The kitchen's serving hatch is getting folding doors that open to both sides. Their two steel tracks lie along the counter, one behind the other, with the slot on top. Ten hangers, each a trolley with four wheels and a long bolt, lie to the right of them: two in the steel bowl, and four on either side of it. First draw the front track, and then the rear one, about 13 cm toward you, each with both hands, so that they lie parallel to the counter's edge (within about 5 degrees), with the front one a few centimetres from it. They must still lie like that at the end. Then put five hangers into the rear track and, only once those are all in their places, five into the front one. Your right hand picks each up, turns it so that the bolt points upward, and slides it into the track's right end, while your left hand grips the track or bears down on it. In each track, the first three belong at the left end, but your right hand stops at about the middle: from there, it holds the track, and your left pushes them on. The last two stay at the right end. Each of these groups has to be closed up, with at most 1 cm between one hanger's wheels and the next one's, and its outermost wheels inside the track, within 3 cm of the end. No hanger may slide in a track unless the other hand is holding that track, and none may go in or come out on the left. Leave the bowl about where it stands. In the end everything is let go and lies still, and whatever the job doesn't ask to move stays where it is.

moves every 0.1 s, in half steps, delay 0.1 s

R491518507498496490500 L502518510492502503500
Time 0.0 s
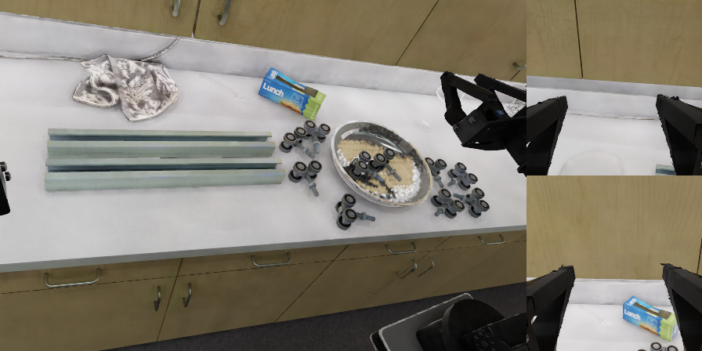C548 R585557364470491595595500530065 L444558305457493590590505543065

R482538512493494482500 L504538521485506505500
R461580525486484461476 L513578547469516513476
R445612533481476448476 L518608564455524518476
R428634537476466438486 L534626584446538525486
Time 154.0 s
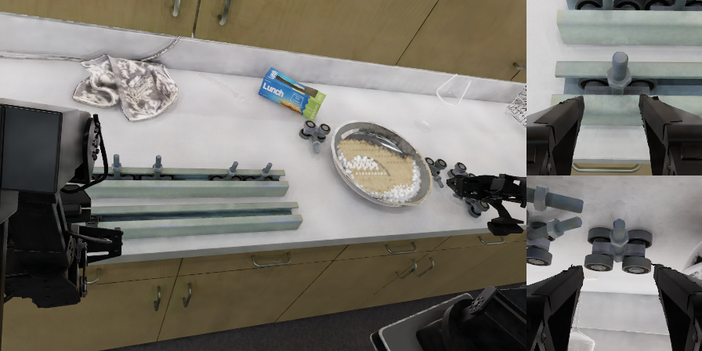C548 R687660420500576565401509489043 L460660343479557579597503523040

R497558533504502502495
R492558540
R487552540
R489542537
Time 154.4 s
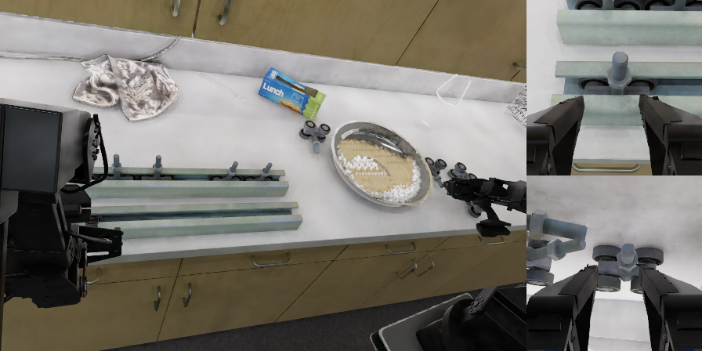C548 R689668424501575566401509491030 L460660343479557579597503523040

R489536530
R491524520
R490512513
R489508506
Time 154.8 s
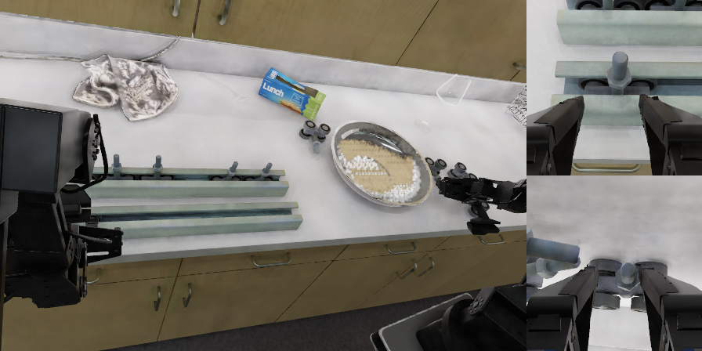C548 R689673429500575566401509491030 L460660343479557579597503523040

R490506504
R490504504
R490504504
R490504502
R493504501
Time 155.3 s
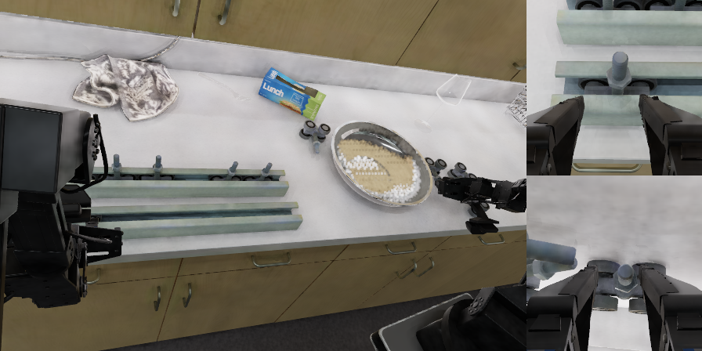C548 R688673429500575566401509490030 L460660343479557579597503523040

hold
hold
hold
hold
R500498500502502501470
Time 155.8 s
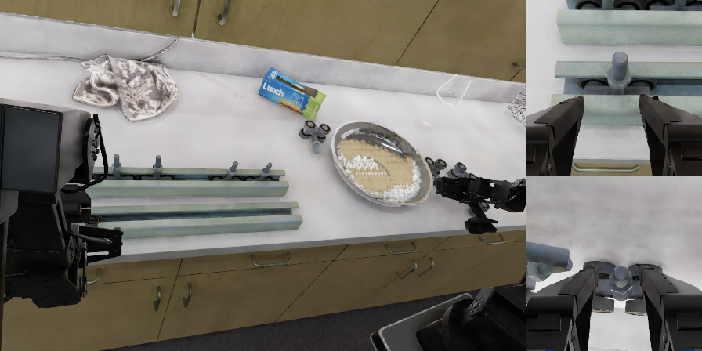C548 R688674429500575566401508490030 L460660343479557579597503523040

R501498498502500501470
R498500499500500500483
R501502498500500500489
R502502496500500500489
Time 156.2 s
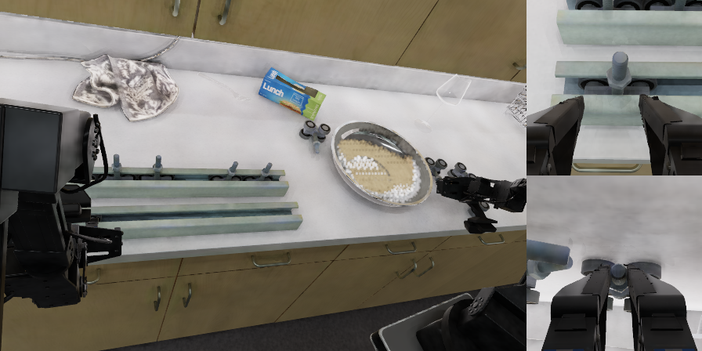C548 R688673430500574567401509490011 L460660343479557579597503523040

R502502496500500500489
R499498497
R501494498
R501474498 L504502502
R501456498 L503504503
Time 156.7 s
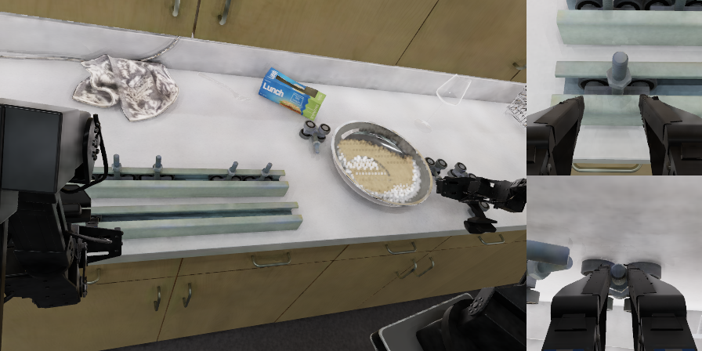C548 R687673430500574567401508490011 L460660343479557579597503523040

R498424504503508508490 L500506515
R494396515507514514490 L501510524
R473360532516532535490 L498516536
R448342545521546552490 L494520541
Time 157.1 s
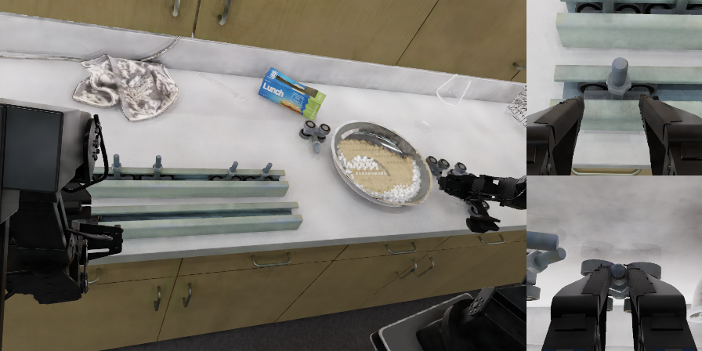C548 R685668427498576566400499498011 L460660345479557579597503524040

R413336548525554569490 L495528533
R388338544524554577490 L496534520
R368348529519550584490 L496540509
R366354515516548585490 L498544504
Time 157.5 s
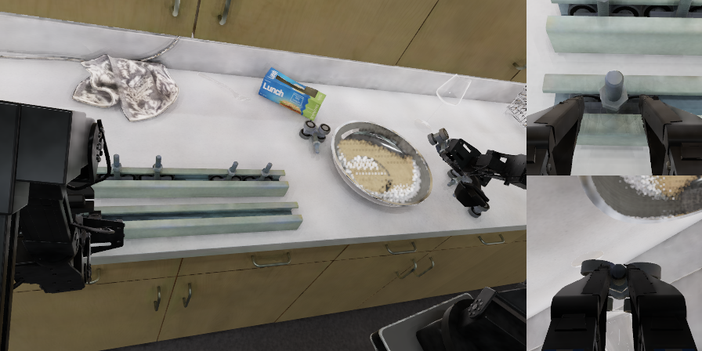C548 R670647432491567574415456529011 L460665349479558579597503523040

R360368497512546585490 L498540504
R357378485507544586490 L498540499
R353392468502542588490 L499538491
R352404455498540588490 L502536486494498498500
